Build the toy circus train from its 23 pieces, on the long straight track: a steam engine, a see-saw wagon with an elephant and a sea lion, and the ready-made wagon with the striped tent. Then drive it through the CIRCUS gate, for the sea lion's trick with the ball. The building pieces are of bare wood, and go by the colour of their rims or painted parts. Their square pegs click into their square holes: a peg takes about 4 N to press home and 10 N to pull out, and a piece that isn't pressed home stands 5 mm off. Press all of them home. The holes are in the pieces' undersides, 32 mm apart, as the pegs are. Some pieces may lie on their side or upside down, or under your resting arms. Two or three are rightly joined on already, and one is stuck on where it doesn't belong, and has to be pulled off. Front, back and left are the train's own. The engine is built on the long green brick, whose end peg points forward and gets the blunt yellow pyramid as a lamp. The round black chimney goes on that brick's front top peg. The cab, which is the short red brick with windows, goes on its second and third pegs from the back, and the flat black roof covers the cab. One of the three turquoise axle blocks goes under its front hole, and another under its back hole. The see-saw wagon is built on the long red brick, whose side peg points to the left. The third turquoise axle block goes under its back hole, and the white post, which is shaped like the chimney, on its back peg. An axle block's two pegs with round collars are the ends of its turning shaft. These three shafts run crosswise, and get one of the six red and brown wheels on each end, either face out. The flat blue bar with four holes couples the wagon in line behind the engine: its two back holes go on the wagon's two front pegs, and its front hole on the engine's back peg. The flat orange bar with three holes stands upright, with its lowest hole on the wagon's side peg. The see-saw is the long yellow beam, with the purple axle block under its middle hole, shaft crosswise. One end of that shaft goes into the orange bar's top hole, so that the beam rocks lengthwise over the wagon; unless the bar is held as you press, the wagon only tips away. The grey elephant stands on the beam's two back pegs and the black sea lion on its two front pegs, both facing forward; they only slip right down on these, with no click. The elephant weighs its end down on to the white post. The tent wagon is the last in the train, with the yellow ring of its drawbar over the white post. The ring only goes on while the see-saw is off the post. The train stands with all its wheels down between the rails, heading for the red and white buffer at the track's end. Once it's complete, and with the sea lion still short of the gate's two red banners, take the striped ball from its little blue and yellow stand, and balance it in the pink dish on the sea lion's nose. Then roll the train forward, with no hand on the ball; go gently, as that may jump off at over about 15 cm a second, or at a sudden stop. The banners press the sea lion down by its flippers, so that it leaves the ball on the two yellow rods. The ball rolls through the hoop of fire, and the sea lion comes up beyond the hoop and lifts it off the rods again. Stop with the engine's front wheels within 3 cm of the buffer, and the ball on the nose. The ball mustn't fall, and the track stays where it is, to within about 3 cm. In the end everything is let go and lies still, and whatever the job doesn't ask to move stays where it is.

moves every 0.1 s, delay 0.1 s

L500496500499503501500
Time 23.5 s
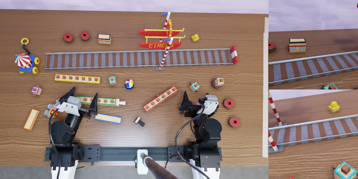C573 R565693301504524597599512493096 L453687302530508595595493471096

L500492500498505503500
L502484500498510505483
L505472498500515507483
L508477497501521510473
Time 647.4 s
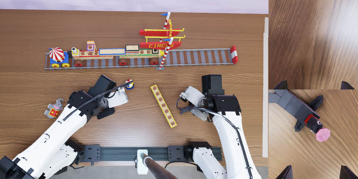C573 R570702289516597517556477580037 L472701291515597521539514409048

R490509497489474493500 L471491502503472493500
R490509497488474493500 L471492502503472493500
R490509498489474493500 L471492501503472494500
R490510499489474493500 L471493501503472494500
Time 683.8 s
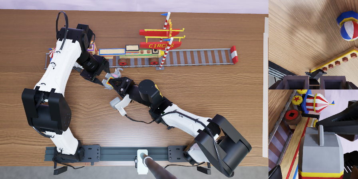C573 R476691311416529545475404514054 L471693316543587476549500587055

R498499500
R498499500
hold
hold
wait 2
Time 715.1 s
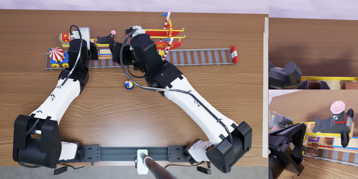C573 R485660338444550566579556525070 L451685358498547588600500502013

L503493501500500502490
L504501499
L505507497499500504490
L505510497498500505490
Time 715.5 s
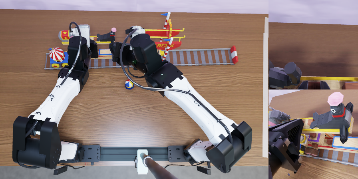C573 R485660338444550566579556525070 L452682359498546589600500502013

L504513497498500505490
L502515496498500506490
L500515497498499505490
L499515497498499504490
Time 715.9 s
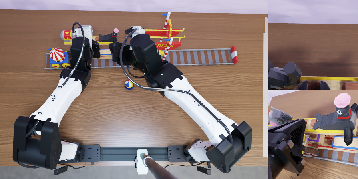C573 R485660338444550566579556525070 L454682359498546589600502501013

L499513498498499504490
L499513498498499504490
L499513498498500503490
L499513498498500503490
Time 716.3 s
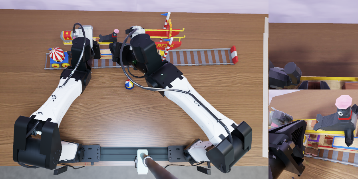C573 R485660338444550566579556525070 L454683359497546589600503502013

L499512498498500503490
L499510500
L500507501
L500505501
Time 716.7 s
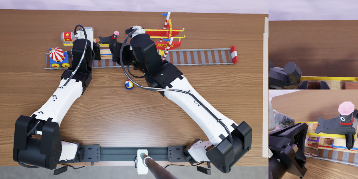C573 R485660338444550566579556525070 L454684358496546589600505502013

L500504500
L500502500
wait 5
L500503499
L499506498
L499508498
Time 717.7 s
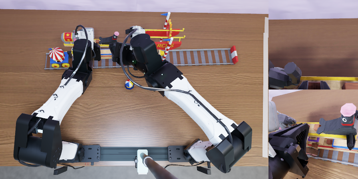C573 R485660338444550566579556525070 L454686358496547588600506502013

L498508498
L497506499
L498503500
hold
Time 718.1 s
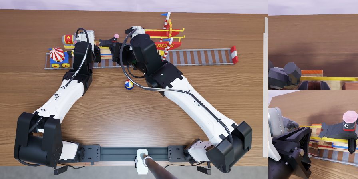C573 R485660338444550566579556525070 L453689357496548588600506501013

hold
hold
hold
hold
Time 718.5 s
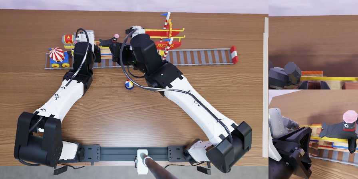C573 R485660338444550566579556525070 L453689357496547588600506501013

L500496501
L500493502
L499494501
L499496501
L498498501
L497499500
L497499500
L498499500
hold
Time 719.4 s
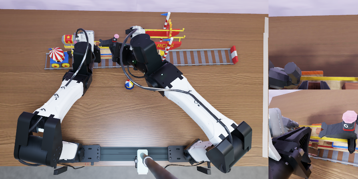C573 R485660338444550566579556525070 L453689357496547588600506501013

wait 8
L499500499
L499501499
L499501499
L498503499
L498504499
L498504499
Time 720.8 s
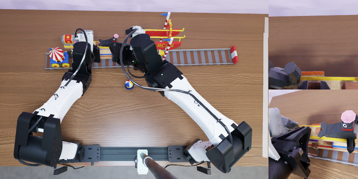C573 R485661338444550566579556525070 L453689357497547588600505501013

L498504498
L498504498
L498505498
L498505498
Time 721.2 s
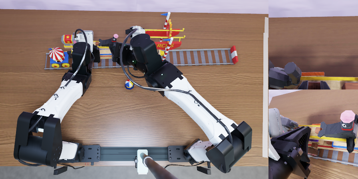C573 R485661338444550566579556525070 L453689357497546589600505501013

L499504498
L499504498
L499504498
L499504498
L499504498
L499504498
L499504498
L499504498
L500504498
L500504499
L503498499
L506493500
L505494499
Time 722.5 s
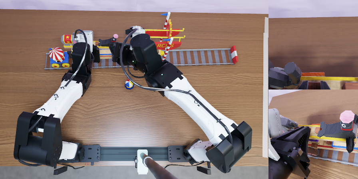C573 R485661338444550566579556525070 L452689357497546589600505501013

L504496499
L503498499
L504496501
L504494502
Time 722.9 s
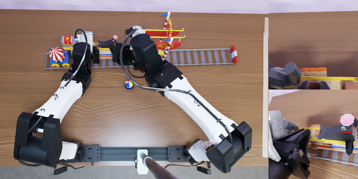C573 R485661338444550566579556525070 L452690356495549587600507502013

L504494502
L504494502
L504494502
L505494502
L504494502
L504494502
L504494502
L503495502
L503495502
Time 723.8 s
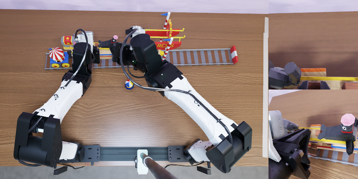C573 R485661338444550566579556525070 L452690356495548587600507502013

L502495502
L502495502
L502495502
L502495502
L502495502
L501495502
L501495502
L501496502
L501496502
L501496502
L501496502
L502497501
L501498501
L501499501
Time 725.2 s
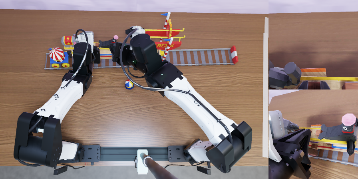C573 R485661338444550566579556525070 L453690356495548587600506502013

L500500501
L499501501
L499503500
L498505499
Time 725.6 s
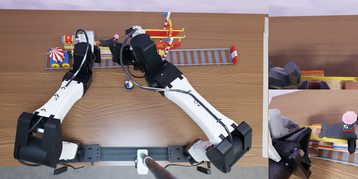C573 R485661338444550566579556525070 L453689357496546589600506501013

L497507498
L497508498
L497508497
L497508497
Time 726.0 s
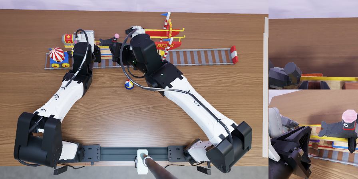C573 R485661338444550566579556525070 L454688357497545589600505501013

L497508498
L497506499
L497506499
L498505499
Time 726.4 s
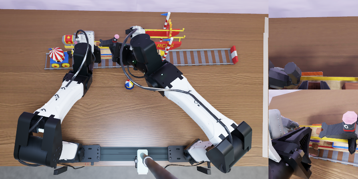C573 R485661338444550566579556525070 L454689357497545589600505501013

L498505498
L499505498
L499505498
L499505498
L498505499
L499505499
L499505499
L499505498
L499505498
L500505499
L500504499
L500504499
L500504499
L500504499
L500504499
L500504499
L500504499
L500504499
L500504499
L500504499
L500504498
L500503497
L500504497
L500504496
L499504496
L500504496
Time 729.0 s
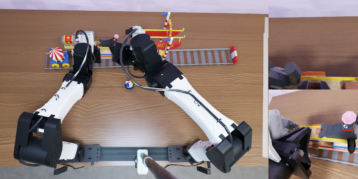C573 R485661338444550566579556525070 L453689357496545589600506502013

L500505497
L500505498
L500505498
L500505498
L500505498
L500505498
L500505498
L500505498
